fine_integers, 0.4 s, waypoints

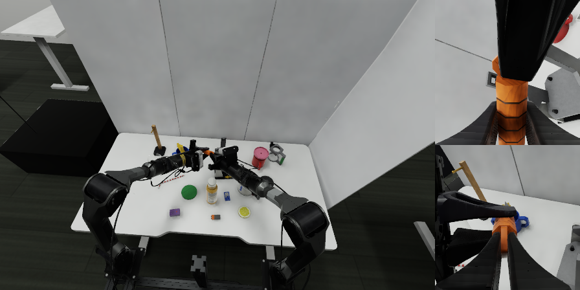R 397 -7 235, 68 67 -31, 59 -75 -30, 5. L 429 29 214, 64 -69 -34, -54 -9 -84, 22. Camera -116 -43 938, 63 3 -77, 8 -100 3
39687,-716,23520,-20867,-4821,-13240,465,42921,2942,21430,-14020,20041,-17037,2166

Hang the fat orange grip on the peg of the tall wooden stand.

39683,-620,23537,-20870,-4811,-13229,2076,42933,2940,21447,-14014,20028,-17041,519
